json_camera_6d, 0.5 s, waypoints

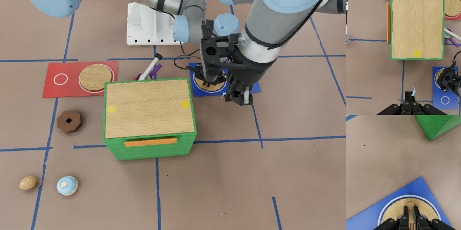R 144 -134 930, -5 41 91, -90 -41 13, 13. L 142 -47 555, -5 41 91, -10 -91 41, 0. Camera 810, 4 -41 -91
{"right": {"position": [0.144, -0.134, 0.930], "rotation": [-0.427, 0.813, -0.396, -0.903, -0.408, 0.135], "gripper": 0.013}, "left": {"position": [0.142, -0.047, 0.555], "rotation": [-0.994, 0.069, -0.081, -0.096, -0.908, 0.407], "gripper": 0.000}}

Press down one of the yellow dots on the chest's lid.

{"right": {"position": [0.144, -0.143, 0.909], "rotation": [-0.404, 0.823, -0.399, -0.914, -0.383, 0.137], "gripper": 0.040}, "left": {"position": [0.142, -0.047, 0.555], "rotation": [-0.994, 0.067, -0.081, -0.094, -0.908, 0.408], "gripper": 0.000}}
